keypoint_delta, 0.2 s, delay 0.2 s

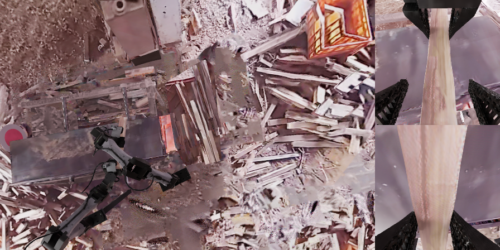R -441 1207 27, 2 100 -1, 100 -2 -7, 46. L -450 1194 -90, 4 64 77, 100 1 -5, 94. Camera 1497, 0 99 12, 100 0 0

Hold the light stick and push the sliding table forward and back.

R500497499543500499453502506 L499506504501499499501499501
